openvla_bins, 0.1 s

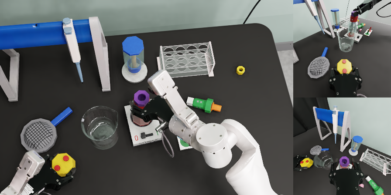R -8 2 915, -59 -39 71, 74 -61 27, 57. L -227 184 967, 52 -37 77, 77 58 -24, 56. Camera 1007, 0 -39 -92

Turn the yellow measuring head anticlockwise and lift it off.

129 128 128 128 128 128 199 128 128 128 128 128 128 156
